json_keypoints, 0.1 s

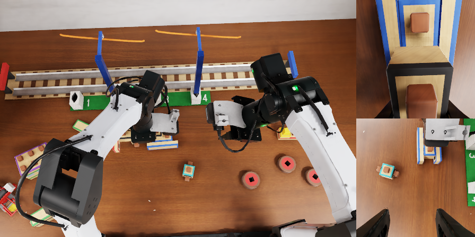R 273 -96 212, 3 55 -84, 100 3 6, 44. L 321 109 61, 0 1 -100, -100 -4 0, 31. Camera 29 22 899, 37 -1 -93, -4 -100 0
{"right": {"points": [268.7, -161.5, 312.8, 241.1, -96.7, 210.5, 304.6, -95.0, 214.3]}, "left": {"points": [320.7, 108.5, 181.2, 295.2, 108.3, 61.2, 346.6, 110.2, 61.3]}}

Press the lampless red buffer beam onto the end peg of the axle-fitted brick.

{"right": {"points": [268.8, -161.5, 312.8, 240.8, -96.7, 210.5, 305.0, -94.9, 214.3]}, "left": {"points": [320.5, 108.5, 177.8, 310.1, 109.6, 57.8, 330.0, 110.5, 57.7]}}
